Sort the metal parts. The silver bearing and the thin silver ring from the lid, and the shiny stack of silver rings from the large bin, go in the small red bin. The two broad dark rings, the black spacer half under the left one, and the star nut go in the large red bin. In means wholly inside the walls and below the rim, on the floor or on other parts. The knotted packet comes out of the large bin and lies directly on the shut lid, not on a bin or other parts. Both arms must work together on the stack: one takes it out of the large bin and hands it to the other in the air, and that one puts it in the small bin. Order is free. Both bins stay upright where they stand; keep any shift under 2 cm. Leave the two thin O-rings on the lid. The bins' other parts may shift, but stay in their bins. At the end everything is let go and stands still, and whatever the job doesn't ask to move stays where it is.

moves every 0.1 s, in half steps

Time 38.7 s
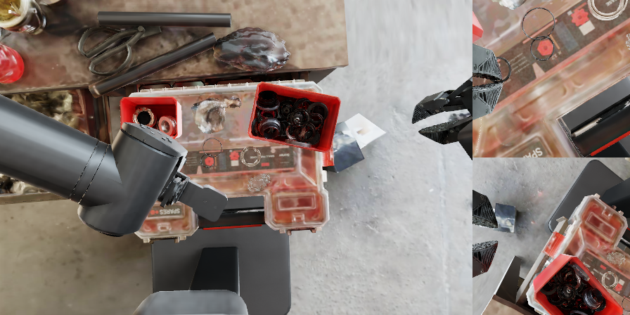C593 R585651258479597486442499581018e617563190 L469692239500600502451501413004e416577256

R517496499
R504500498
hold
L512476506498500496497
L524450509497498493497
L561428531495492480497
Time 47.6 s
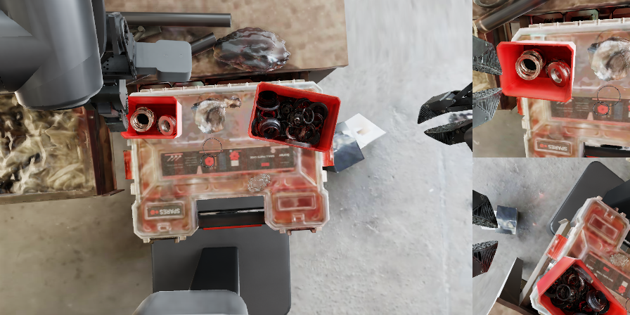C593 R586651257480597486442500581018e617563190 L450659263489595471508472404017e407554252

L444440498
L467470496e474464477
L489490501e495480489
hold
hold
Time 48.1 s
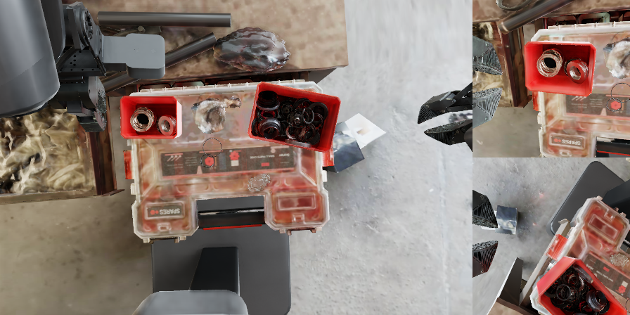C593 R586651257480597486442500581018e617563190 L444653262489595472508473404017e401547247

hold
hold
hold
hold
hold
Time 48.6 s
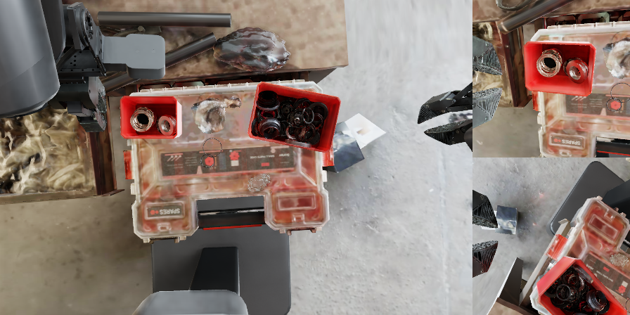C593 R586651257480597486442500581018e617563190 L444653262489595472508473404017e401547247

hold
hold
hold
hold
hold
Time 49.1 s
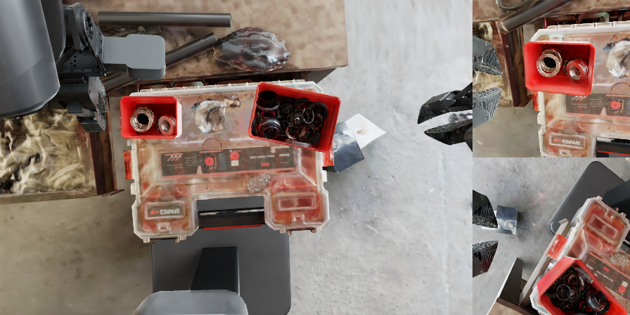C593 R586651257480597486442500581018e617563190 L444653262489595472508473404017e401547247

done
